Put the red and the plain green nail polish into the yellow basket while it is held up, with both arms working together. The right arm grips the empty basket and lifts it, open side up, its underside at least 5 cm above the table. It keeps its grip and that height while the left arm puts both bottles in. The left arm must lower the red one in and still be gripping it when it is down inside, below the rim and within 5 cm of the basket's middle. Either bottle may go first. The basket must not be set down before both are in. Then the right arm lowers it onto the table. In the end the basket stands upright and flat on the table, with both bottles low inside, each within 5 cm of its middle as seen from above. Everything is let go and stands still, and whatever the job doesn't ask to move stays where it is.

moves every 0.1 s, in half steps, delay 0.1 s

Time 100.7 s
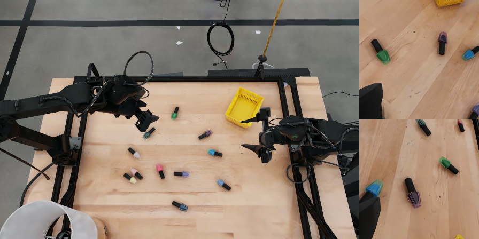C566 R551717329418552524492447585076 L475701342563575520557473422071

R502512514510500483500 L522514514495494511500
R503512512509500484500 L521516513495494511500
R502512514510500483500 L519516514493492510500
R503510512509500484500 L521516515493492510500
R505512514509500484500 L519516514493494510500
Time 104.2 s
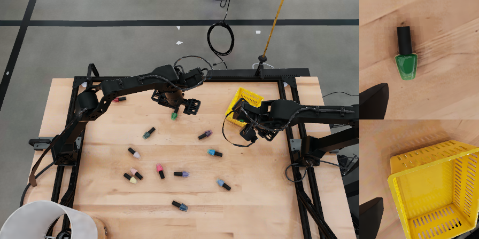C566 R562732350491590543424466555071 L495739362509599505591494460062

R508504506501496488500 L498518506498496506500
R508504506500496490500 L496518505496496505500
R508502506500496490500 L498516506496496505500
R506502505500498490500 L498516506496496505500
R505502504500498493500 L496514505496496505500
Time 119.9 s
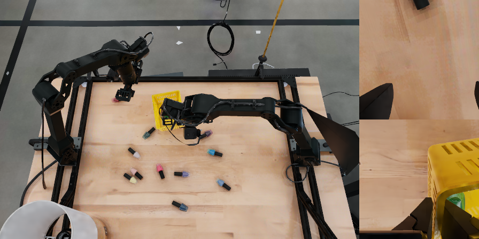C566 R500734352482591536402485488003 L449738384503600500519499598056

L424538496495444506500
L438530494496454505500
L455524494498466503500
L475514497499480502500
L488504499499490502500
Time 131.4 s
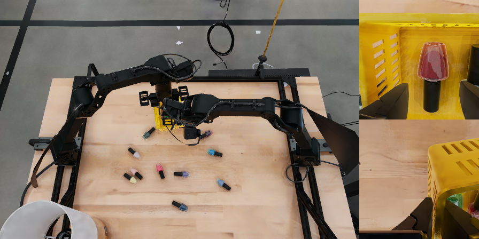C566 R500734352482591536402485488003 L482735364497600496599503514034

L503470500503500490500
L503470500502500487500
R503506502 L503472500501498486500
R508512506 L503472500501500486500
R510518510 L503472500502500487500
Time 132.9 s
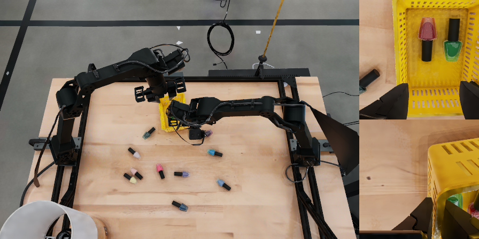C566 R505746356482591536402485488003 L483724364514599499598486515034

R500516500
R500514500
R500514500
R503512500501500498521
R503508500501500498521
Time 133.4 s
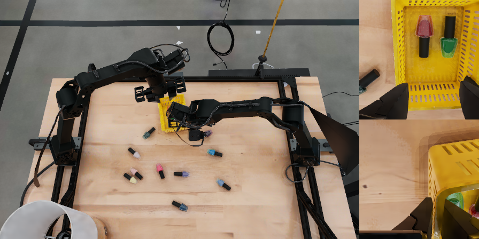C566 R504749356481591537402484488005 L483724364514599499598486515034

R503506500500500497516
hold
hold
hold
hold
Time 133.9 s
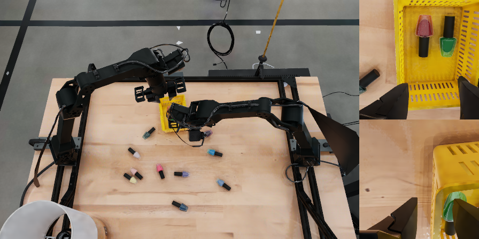C566 R505749356482591537402486488023 L483724364514599499598486515034

R502494497 L495492496
R504486495 L488486496502500504500
R504478491 L486482495504500505506
R505474489 L488482493505500504506
R506474492 L488482493503498502508
R505474489 L486482492502500504505
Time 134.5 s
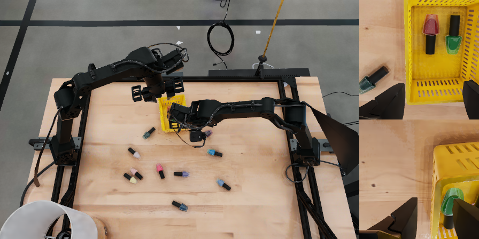C566 R506746354482592536402486487023 L481720363512599501598488514039

R505472489502500501506 L486480495504500505506
R505472489502500501506 L486480495
R504472491499502502509 L488482493503500502506
R504472491499502502506 L488482493502500504500
R504484495 L492488497
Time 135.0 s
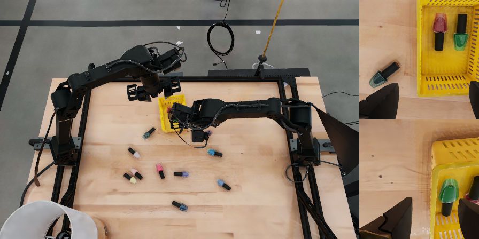C566 R507739352482591537402486488031 L477716361508600503599491514048

R501494498 L496496499
L500500500
hold
hold
hold
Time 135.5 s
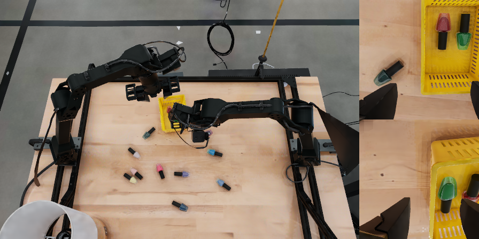C566 R507738351482591537402486488033 L476715361507600503599492514050

hold
hold
hold
hold
hold
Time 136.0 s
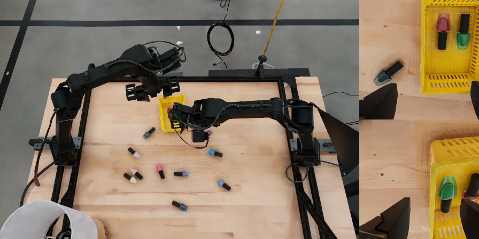C566 R507738351482591537402485488033 L476715361507600503599492514050

hold
hold
hold
hold
hold
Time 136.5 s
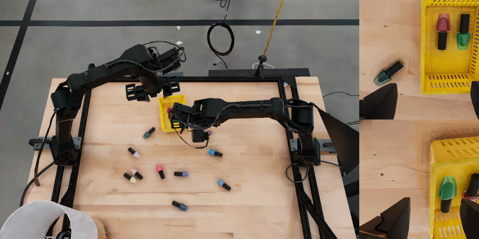C566 R507738351482591537402485488033 L476715361507600503599492514050

done
